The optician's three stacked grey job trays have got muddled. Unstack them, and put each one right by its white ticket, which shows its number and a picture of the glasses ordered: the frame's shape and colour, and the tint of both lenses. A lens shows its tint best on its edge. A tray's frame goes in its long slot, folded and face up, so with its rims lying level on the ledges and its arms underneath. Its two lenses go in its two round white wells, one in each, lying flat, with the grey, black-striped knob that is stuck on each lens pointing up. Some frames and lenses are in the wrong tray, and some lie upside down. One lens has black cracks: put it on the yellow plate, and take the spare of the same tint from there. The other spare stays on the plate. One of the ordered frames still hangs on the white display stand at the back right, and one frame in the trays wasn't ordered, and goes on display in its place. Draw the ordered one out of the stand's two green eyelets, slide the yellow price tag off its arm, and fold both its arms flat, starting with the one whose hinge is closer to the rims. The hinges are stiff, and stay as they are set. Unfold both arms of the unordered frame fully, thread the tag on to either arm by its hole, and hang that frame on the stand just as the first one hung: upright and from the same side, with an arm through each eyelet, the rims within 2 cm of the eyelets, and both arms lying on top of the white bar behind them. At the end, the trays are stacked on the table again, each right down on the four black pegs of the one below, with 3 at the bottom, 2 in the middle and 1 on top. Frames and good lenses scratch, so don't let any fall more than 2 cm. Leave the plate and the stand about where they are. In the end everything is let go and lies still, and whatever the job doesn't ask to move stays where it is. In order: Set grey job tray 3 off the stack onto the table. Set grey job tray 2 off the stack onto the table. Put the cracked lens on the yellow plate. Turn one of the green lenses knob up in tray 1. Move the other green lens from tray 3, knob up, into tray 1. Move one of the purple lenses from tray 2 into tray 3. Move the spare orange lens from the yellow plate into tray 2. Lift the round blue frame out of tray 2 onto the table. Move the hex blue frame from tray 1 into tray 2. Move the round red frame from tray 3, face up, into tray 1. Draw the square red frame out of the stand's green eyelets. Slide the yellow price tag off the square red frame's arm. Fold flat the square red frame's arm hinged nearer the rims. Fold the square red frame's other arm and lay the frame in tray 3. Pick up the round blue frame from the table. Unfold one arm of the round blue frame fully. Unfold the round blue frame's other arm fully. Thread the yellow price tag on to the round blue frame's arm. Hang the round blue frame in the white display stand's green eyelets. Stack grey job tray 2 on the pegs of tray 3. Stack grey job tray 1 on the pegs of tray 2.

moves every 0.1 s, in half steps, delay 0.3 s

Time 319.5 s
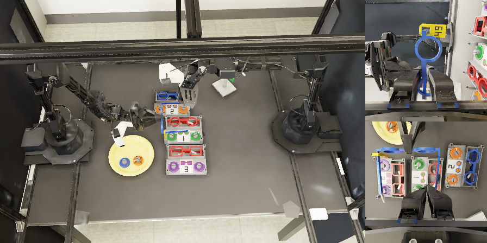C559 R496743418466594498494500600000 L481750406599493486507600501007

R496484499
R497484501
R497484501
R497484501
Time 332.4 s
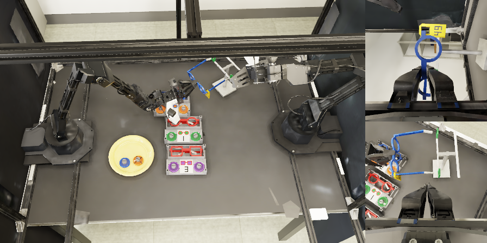C559 R548733442464574557585500553000 L514754451591479535517598513007

L502514507
L500512506
L500512506
L500512506
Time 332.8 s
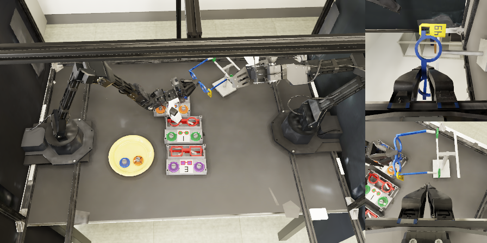C559 R548733442464574557585500553000 L516753452591479535517598513007

L500512506
L501508504
L499506502
hold
hold
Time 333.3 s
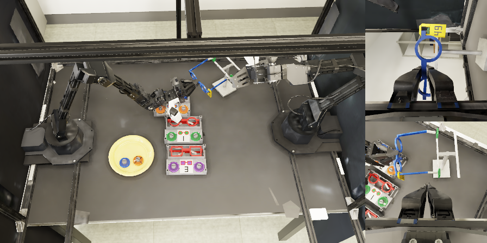C559 R548733442464574557585500553000 L516754453591480535517598512007

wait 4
L502502501
L505502504
L509500505
L512502508
L512500508
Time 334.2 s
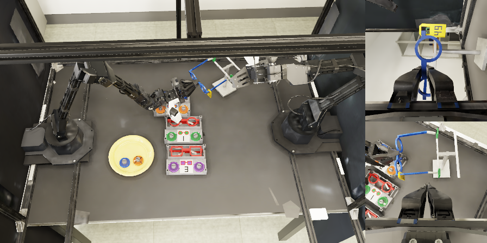C559 R548733442464574557585500553000 L516755453591480536516598512007

L509502510
L506500506
L502500505
hold
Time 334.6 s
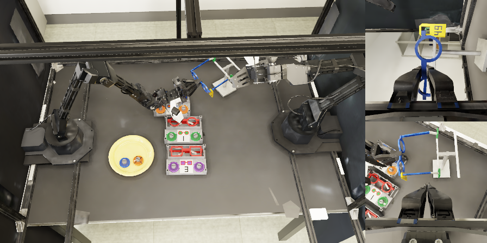C559 R548733442464574557585500553000 L518756454591480535517598512007

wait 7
L503500503
L507500505
L513502506
L516506510
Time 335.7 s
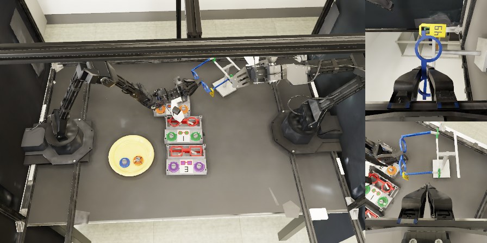C559 R548733442464574557585500553000 L518756455591480536516598512007

L519506513501500498494
L520506515
L524504517
L524500515501500498494
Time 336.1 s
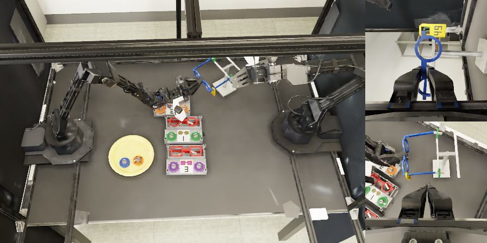C559 R548733442464574557585500553000 L521756456591480536517598512007

L521498512
L518496508
L516496510
L516496510503500499494
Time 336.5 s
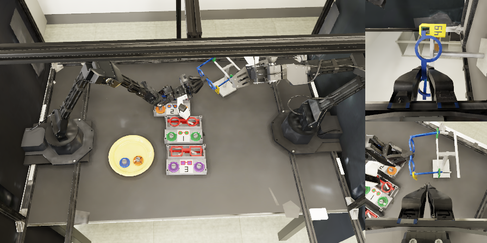C559 R548733442464574557585500553000 L525757459591479536518598513007

L514496507
L513498505
L511496506
L507496505
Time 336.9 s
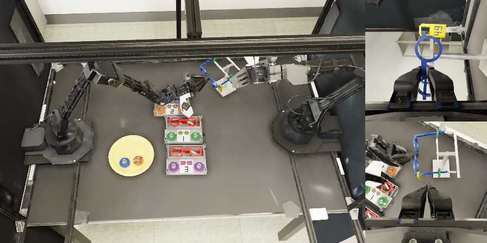C559 R548733442464574557585500553000 L527756461591478536518597513007

hold
L501496503
hold
hold
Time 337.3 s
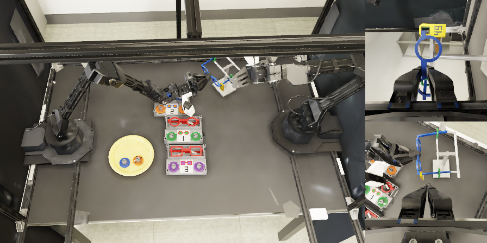C559 R548733442464574557585500553000 L529756462591478535518597513007

hold
hold
L501496498
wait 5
L504498501
L509494505
L516496510
L519498513
L521500514497502503494
L522498516496500505494
L521500518496500505494
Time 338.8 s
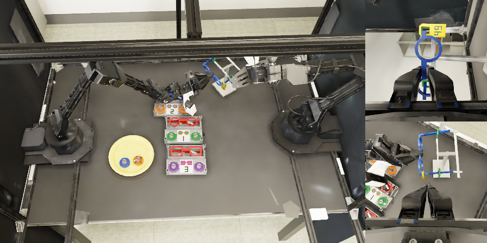C559 R548733442464574557585500553000 L531755462591478535519597514007

L519502513496500505494
L514504513
L515500512497500503494
L515502512
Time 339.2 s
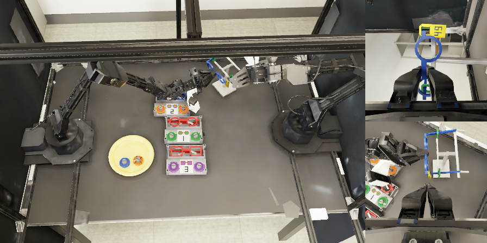C559 R548733442464574557585500553000 L534754465592480535516598512007

L511502510497500503494
L507504509
L508500507
L507502505
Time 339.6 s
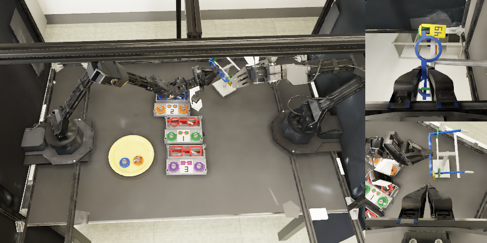C559 R548733442464574557585500553000 L537754466592482535515598511007

L503504503
hold
hold
hold
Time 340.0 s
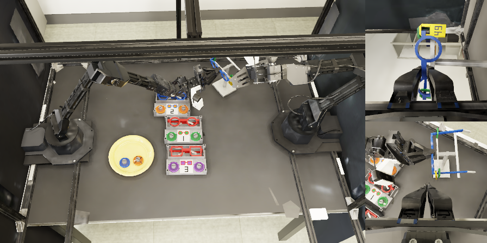C559 R548733442464574557585500553000 L538754467592483535514598511007

hold
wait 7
R500500500500500500540 L500496500500500500534
R500500500500500500540 L499498502499500502534
R500502500500500500540 L500496500500500500525
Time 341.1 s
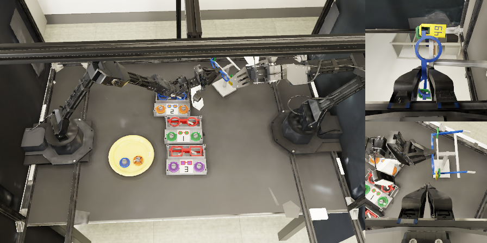C559 R548733442464574557585500553000 L538754467592483535514599510007

R500500500500500500532 L500496500500500500506
R500500500500500500519
R500500500500500500508
L499496502
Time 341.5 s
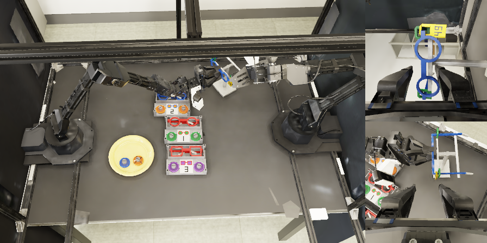C559 R548733442464574557585500553049 L538755467592484535513599510039

hold
L500494500
R498502493499490504500 L477496492
R496506486499480508500 L457496483
R496510482502470513500 L441504480496500501500
R495514479503466516500 L436510476494500504500
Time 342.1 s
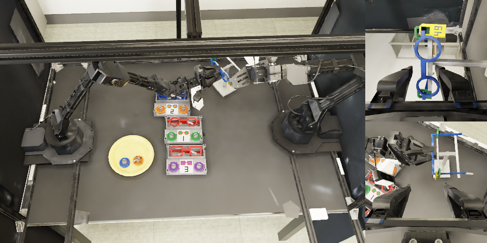C559 R548733442464574556584501554062 L538755467592484535513599510040

R494516475505462517500 L446508473483500513500
R493518470505460517500 L457504472474500519500
R492518468507458517500 L462508476467500522500
R490520467507458517500 L465510479464498524500
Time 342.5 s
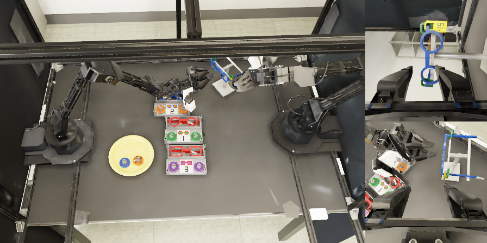C559 R547735438448570549574507567062 L529754464592486536512599507040

R491520465507460517500 L467514478462498525500
R492524463509462518500 L467516478462496525500
R491526459509460518500 L468520476462496525500
R491530459510460518500 L466522477462494525500
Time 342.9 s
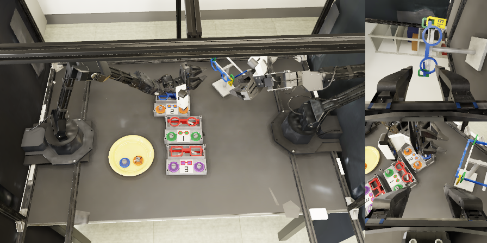C559 R545737432430561536553511584062 L522753462592504538501599487040

R491538459511460517500 L466526477460492524500
R490542456512460515500 L466526477460492524500
R491546452510462514500 L468524482460490522500
R491548448508462513500 L469524485462490523500
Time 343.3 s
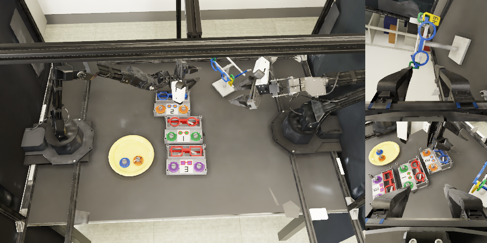C559 R544741425416551521529510595062 L517753461589524539490593464040

R491552446508460513500 L469524487462488523500
R492554444509460512500 L469522487465488522500
R494558445505464510500 L469522487465486522500
R494562445501464509500 L467522491465484522500
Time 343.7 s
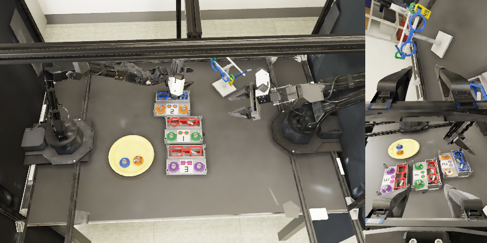C559 R542748416409541502504504600062 L511755458582544536483579442040

R496564446498468506500 L469524491464484524500
R494564449496470505500 L469528491466484524500
R498560451496474505500 L470530489466484524500
R501552456494478504500 L470532489466484524500
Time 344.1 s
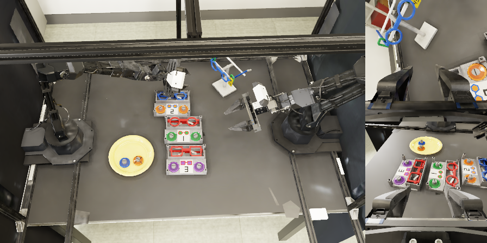C559 R540758406408535481480498598062 L505758456572561531481562424040

R503530473495488502500 L470528489468484525500
R506516487 L469532491467482527500
R507506498 L472534490469482527500
R504504499 L470540489469484529500
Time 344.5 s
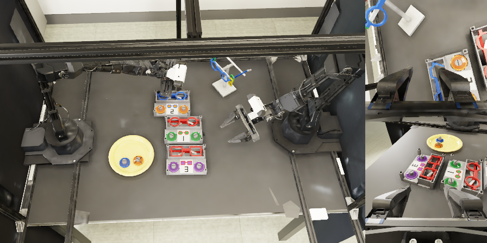C559 R538767398411532467465499594062 L500762454560576524483542411040

R506504500 L470542489468484531500
R507504498 L470544488468484531500
R505502498 L472548488473486529500
L476546490479490522500
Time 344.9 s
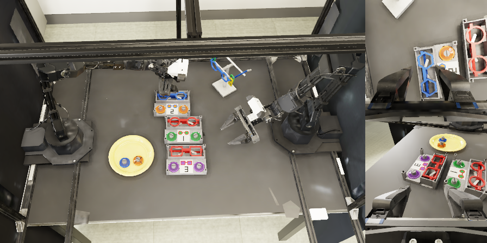C559 R538768397412532465463500593062 L494765452546588514489522403040

L478544490485492520500
L482538492488494517500
L487532494491498514500
L494532498493500508500
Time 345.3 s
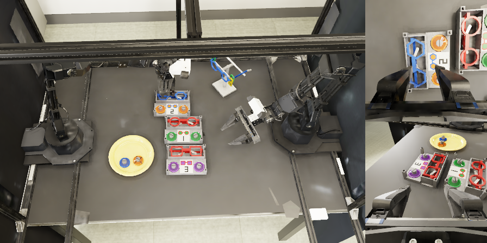C559 R539768397412532465464500593062 L490770450532595504497506400040

L500534500495500507500
L501534503496500505500
L504534501
L504530501
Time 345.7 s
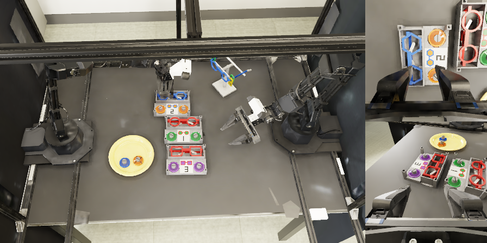C559 R539768397412532465464500593062 L488773449527596501499501400040

L502524501
L500520500
L501518498
L498520499
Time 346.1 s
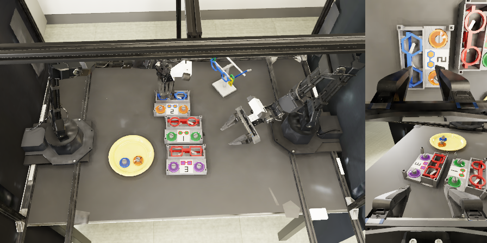C559 R539768397412532465464500593062 L488775450527596500500500400040

L500518500
L500512500
L501506498
hold
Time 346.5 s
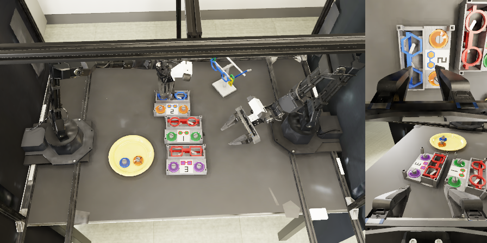C559 R539768397412532465464500593062 L488776450526596500500500400040

hold
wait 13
L500502500500498500475
L500500500500498500475
L500502500500498500486
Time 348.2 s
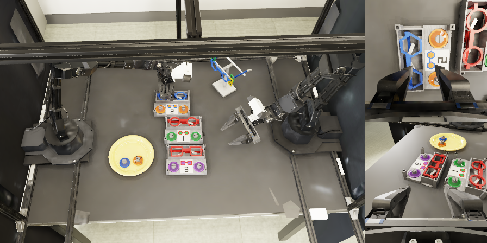C559 R539768397412532465464500593062 L488777450526597499499500400040

hold
hold
hold
hold
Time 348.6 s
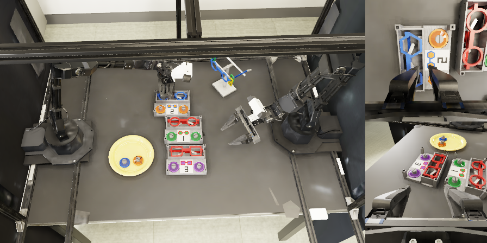C559 R539768397412532465464500593062 L488777450526597500500500400016

L494512498497500501500
L489524494497500503500
L489536494
L491542497
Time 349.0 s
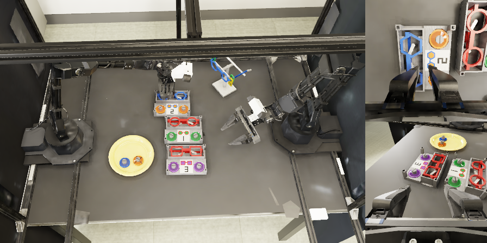C559 R539768397412532465464500593062 L489777450526597500500500400016

L492538497
L492534497
L494528498
L494526498
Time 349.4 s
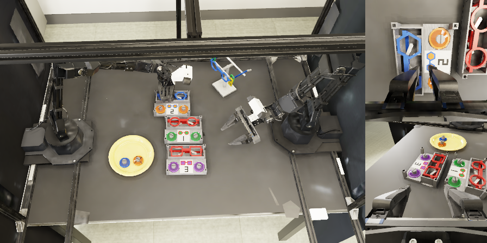C559 R539768397412532465464500593062 L488782450525597499501499400016

L494522498
L492516499
L498506499500502500500
L505496504
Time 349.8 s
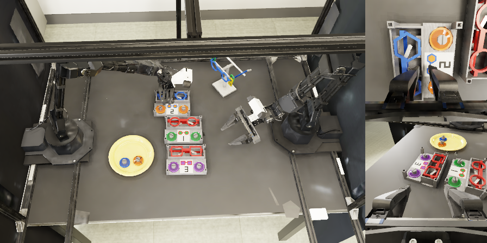C559 R539768397412532465464500593062 L488787449525597499500499400016

L502496505
L502496505
L501498504
L501498504
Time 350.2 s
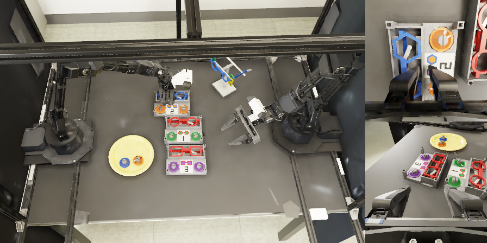C559 R539768397412532465463500593062 L488788450525597499500499400016

L499496504
L499498502
L501496503
hold
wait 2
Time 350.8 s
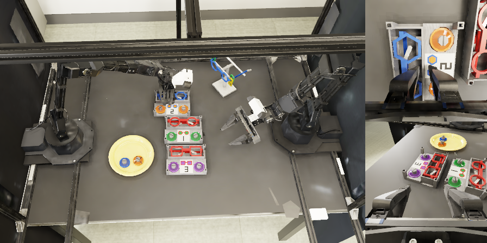C559 R539768397412532465463500593062 L488787450525597499500499400016

hold
L500500500503500499485
L501500498501500498485
hold
L499500497
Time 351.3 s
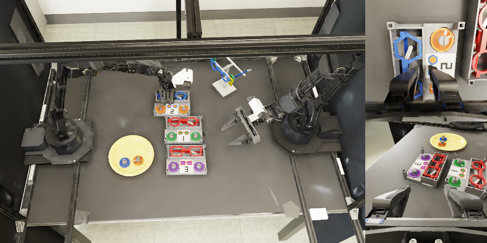C559 R539768397412532465463500593062 L489787450525597499500499400010

L499498497
hold
L506482496503500499498
L513464494504502495498
L513442494504502495498
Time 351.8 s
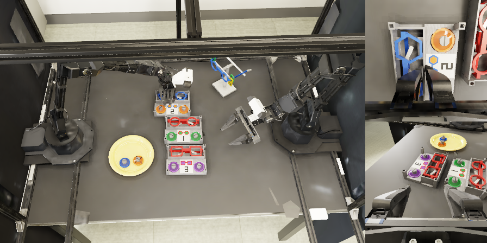C559 R539768397412532465463500593062 L489787450526597499500499400003

L515424495502502494498
L517410476
L521398459502500494498
L525416435502502494498
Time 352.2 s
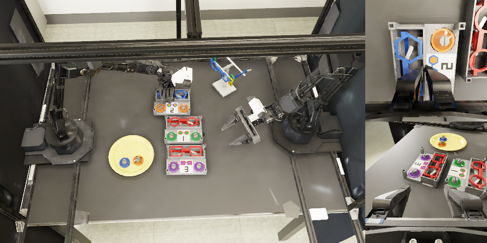C559 R539768397412532465463500593062 L489783450526597500499500400003

L525440422502502494498
L525458417
L518468443
L515474444
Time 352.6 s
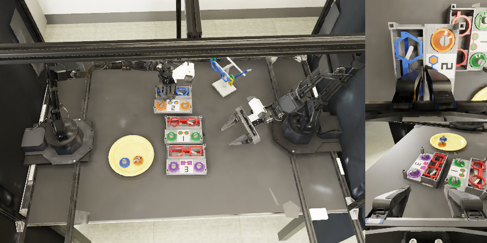C559 R539768397412532465463500593062 L491771442527596499500499400003

L520472437501498496498
L526468424
L525472435502502494498
L524478436501502496498
